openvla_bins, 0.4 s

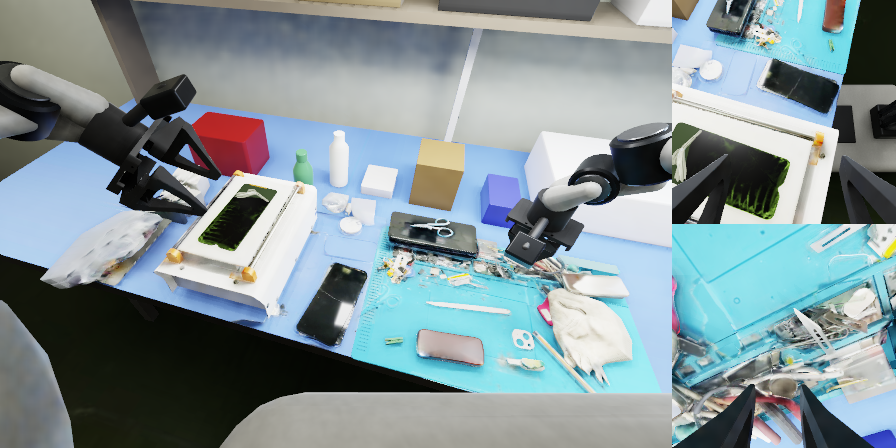R 345 58 608, 1 71 70, -73 -48 50, 28. L -172 -45 435, 70 50 51, 0 72 -70, 69. Base. Camera 511, 0 -70 -71

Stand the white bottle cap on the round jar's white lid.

127 136 134 129 127 129 80 128 128 128 128 128 128 200 128 128 128
